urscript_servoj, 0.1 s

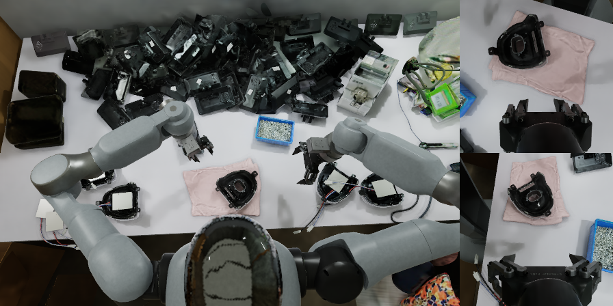R joints -119 -22 61 117 40 -20 -49, 336 -231 149, -1 37 -93, 100 3 0, 102. L joints -2 -45 51 -103 7 -7 79, 406 80 114, -7 -22 -97, -41 90 -18, 51. Camera 0 0 1283, 34 -1 -94, -4 -100 -1
servoj([-2.0794, -0.3876, 1.0718, 2.0364, 0.6928, -0.3549, -0.8587]) # right
rq_move(0) # right
servoj([-0.0334, -0.7866, 0.8923, -1.7949, 0.1227, -0.1240, 1.3845]) # left
rq_move(128) # left

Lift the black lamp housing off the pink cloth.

servoj([-0.0740, -0.8526, 0.9432, -1.8032, 0.0859, -0.0015, 1.4038]) # left
rq_move(114) # left
